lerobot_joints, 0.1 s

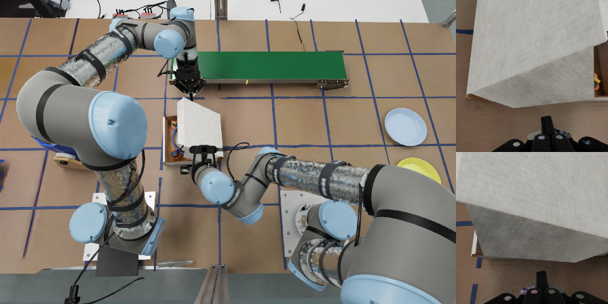R joints 147 -87 138 -171 -101 53, 203 79 112, 41 27 -87, 8 -96 -25, 0. L joints -103 -118 -87 -89 86 162, 489 104 116, -44 1 -90, -8 100 5, 1. Camera -30 -29 987, 31 -1 -95, -1 -100 1
{"right_j1.pos": 146.8, "right_j2.pos": -86.8, "right_j3.pos": 138.2, "right_j4.pos": -171.0, "right_j5.pos": -100.8, "right_j6.pos": 53.0, "right_grip.pos": 0, "left_j1.pos": -103.3, "left_j2.pos": -118.1, "left_j3.pos": -87.0, "left_j4.pos": -89.3, "left_j5.pos": 86.2, "left_j6.pos": 162.5, "left_grip.pos": 1}

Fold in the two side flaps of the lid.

{"right_j1.pos": 146.3, "right_j2.pos": -87.2, "right_j3.pos": 139.0, "right_j4.pos": -173.3, "right_j5.pos": -102.4, "right_j6.pos": 52.2, "right_grip.pos": 0, "left_j1.pos": -103.8, "left_j2.pos": -117.9, "left_j3.pos": -86.5, "left_j4.pos": -91.8, "left_j5.pos": 85.5, "left_j6.pos": 162.1, "left_grip.pos": 1}
